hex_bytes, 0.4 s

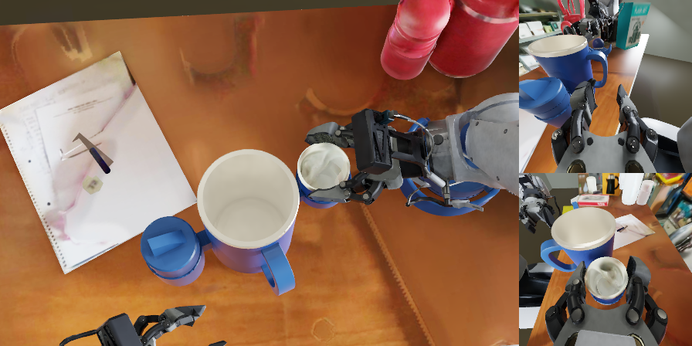R 68 794 272, -95 30 -4, -4 0 100, 70. L -63 813 69, 86 7 50, 50 0 -87, 36. Camera 977, 0 95 32, 100 0 0

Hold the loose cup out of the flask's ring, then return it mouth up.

7B38077FE81188B803C067F37F47FE800800800B27
